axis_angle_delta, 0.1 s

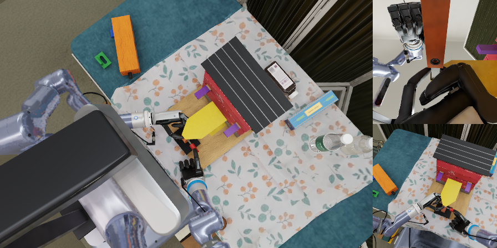R 312 -44 105, 78 62 0, 0 0 -100, 15, tips -36 76 127, -36 115 133, -33 84 80, -50 84 71, -68 90 65. L 313 9 136, -3 -90 44, 100 -3 0, 13, tips 45 73 127, 49 111 133, 39 83 80, 54 85 69, 70 91 59. Camera 247 -77 1108, 10 12 -99, 78 -62 0

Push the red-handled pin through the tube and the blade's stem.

right position: 0.0 0.7 0.0; gripper: 0.0; thumb: 0.0 0.0 0.0; index: 0.0 -0.1 0.0
left rotation: -0.23 0.92 0.33 0.1; gripper: 0.0; thumb: 0.0 0.0 0.0; index: 0.0 -0.1 0.0
